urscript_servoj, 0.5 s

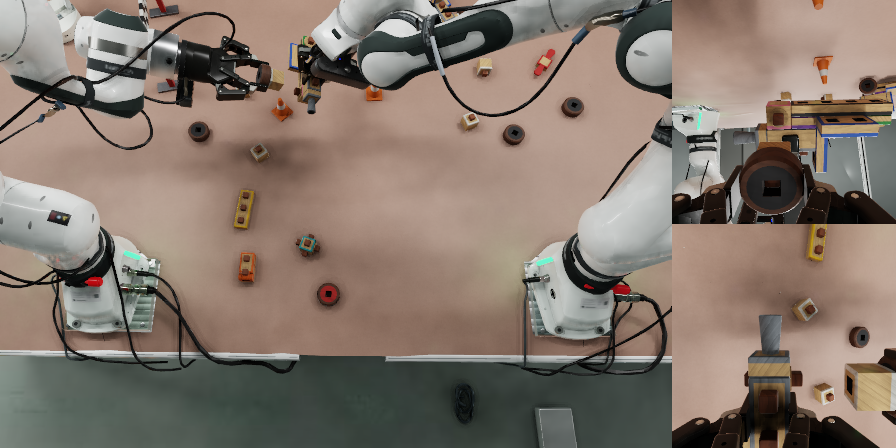R joints 12 27 44 -113 -7 153 -126, 381 62 190, -2 44 -90, -3 90 44, 32. L joints -14 -6 -11 -152 -99 121 -34, 360 164 231, 2 -94 -35, 100 1 4, 52. Camera -264 -1 1123, 31 1 -95, 1 -100 0
servoj([0.2101, 0.4693, 0.7737, -1.9724, -0.1161, 2.6763, -2.2025]) # right
rq_move(164) # right
servoj([-0.2361, -0.0982, -0.1950, -2.6489, -1.7195, 2.1040, -0.5903]) # left
rq_move(107) # left

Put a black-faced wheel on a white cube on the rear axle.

servoj([0.2101, 0.4659, 0.7728, -1.9775, -0.1169, 2.6805, -2.2004]) # right
rq_move(255) # right
servoj([-0.2360, 0.0258, -0.1797, -2.6100, -1.7392, 2.0795, -0.4784]) # left
rq_move(223) # left
